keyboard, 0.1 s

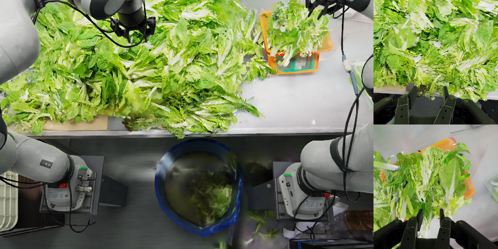R 500 920 746, -1 100 -1, 94 1 -35, 35. L -166 817 565, 0 100 0, 100 0 5, 54. Camera 1193, 0 95 31, 100 0 0

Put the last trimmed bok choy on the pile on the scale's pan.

R> a14 r7 s12 i5 l2 x1 L> x1
